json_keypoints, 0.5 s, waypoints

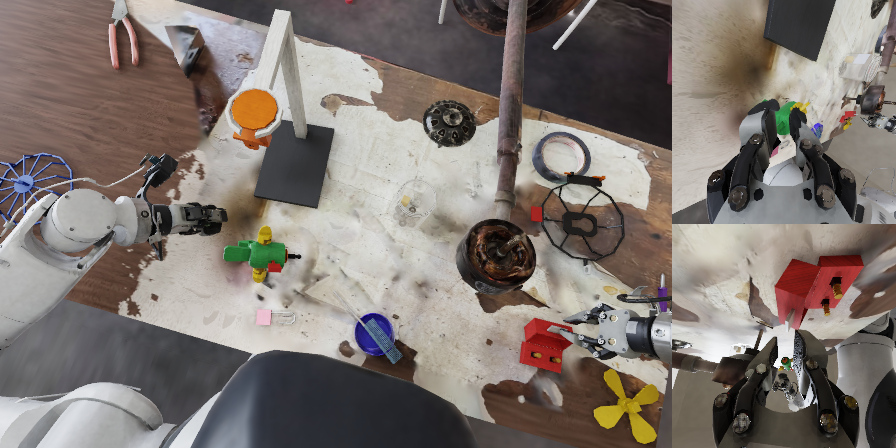R 324 -419 92, 0 44 -90, -100 0 0, 17. L 356 285 111, 42 -53 -74, 31 -68 67, 11. Camera 203 4 833, 27 7 -96, 26 -97 0
{"right": {"points": [324.6, -471.7, 199.6, 342.7, -419.0, 91.7, 305.5, -419.0, 91.9]}, "left": {"points": [305.8, 349.2, 199.4, 360.6, 274.6, 121.4, 351.1, 295.8, 100.7]}}

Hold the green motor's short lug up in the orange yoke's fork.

{"right": {"points": [324.6, -471.3, 200.0, 342.3, -419.3, 91.8, 306.0, -419.1, 92.1]}, "left": {"points": [288.2, 389.0, 185.0, 329.4, 290.8, 126.0, 330.8, 317.6, 96.1]}}
